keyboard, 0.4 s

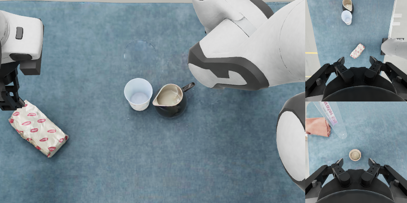R 234 911 411, 40 91 -9, -24 1 -97, 85. L -259 711 286, 1 100 -2, 2 -2 -100, 85. Camera 1006, 0 94 33, 100 0 0

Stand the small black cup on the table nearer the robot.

R> f1 w1
